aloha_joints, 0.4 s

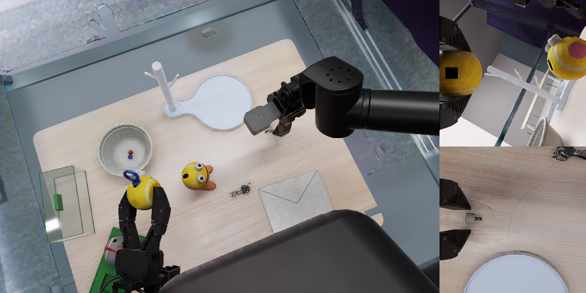R joints -32 -57 68 -111 17 43 63, 355 -240 27, 0 5 -100, 99 15 0, 30. L joints -10 58 -91 -104 -156 65 -47, 284 119 207, 90 -43 10, 43 80 -41, 56. Camera 146 8 904, 23 -10 -97, -38 -92 0
[-0.170, 1.015, -1.591, -1.819, -2.717, 1.132, -0.817, 0.52, -0.554, -0.988, 1.183, -1.932, 0.289, 0.743, 1.091, 0.27]

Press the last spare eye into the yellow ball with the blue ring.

[-0.170, 1.015, -1.591, -1.819, -2.717, 1.132, -0.817, 0.37, -0.546, -0.969, 1.193, -1.897, 0.295, 0.727, 1.074, 0.28]
